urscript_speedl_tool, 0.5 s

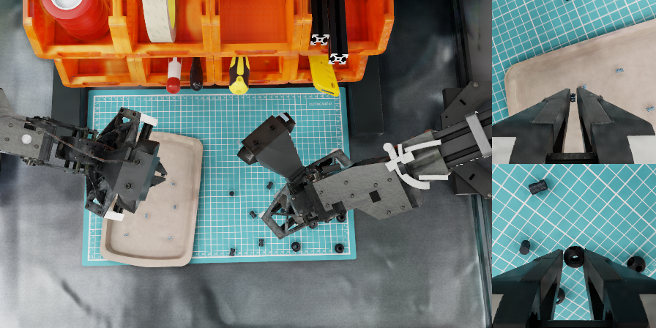R 111 758 94, 0 99 14, 75 -9 65, 14. L -109 721 118, 59 80 -7, -33 16 -93, 2. Camera 800, 3 98 18, 100 -3 0

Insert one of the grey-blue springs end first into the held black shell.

speedl(in_tool([0.001, 0.000, -0.001, 0.00, 0.00, 0.00]), a=5) # right
rq_move(255) # right
speedl(in_tool([-0.001, 0.001, 0.000, 0.00, 0.00, 0.00]), a=5) # left
rq_move(255) # left
